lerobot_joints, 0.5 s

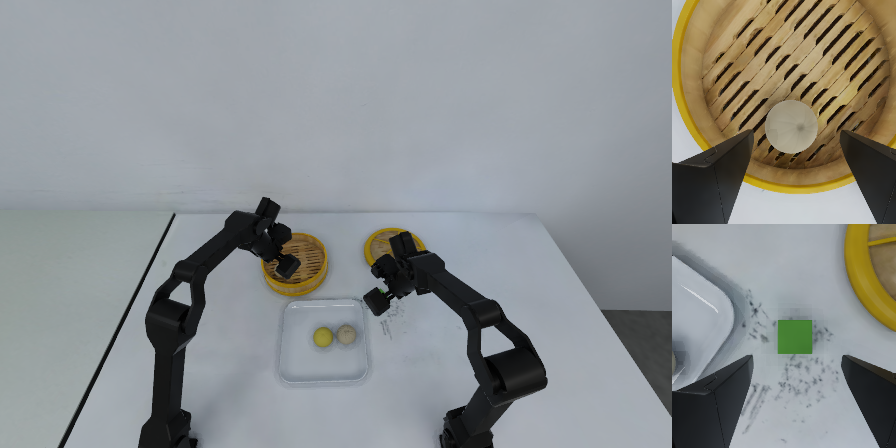R joints 14 97 65 -38 -8 -21, 357 -190 75, 30 22 -93, 60 -80 0, 65. L joints -19 127 110 -58 6 20, 459 126 85, 22 -19 -96, -64 -76 1, 63. Camera -83 -51 836, 68 0 -73, -1 -100 -1
{"right_j1.pos": 14.0, "right_j2.pos": 96.9, "right_j3.pos": 65.5, "right_j4.pos": -38.3, "right_j5.pos": -8.0, "right_j6.pos": -21.0, "right_grip.pos": 75, "left_j1.pos": -19.3, "left_j2.pos": 126.7, "left_j3.pos": 110.3, "left_j4.pos": -58.3, "left_j5.pos": 6.3, "left_j6.pos": 20.2, "left_grip.pos": 74}

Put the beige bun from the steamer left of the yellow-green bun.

{"right_j1.pos": 14.0, "right_j2.pos": 96.9, "right_j3.pos": 65.5, "right_j4.pos": -38.3, "right_j5.pos": -8.0, "right_j6.pos": -21.0, "right_grip.pos": 75, "left_j1.pos": -19.4, "left_j2.pos": 130.8, "left_j3.pos": 107.9, "left_j4.pos": -53.2, "left_j5.pos": 5.9, "left_j6.pos": 21.2, "left_grip.pos": 73}
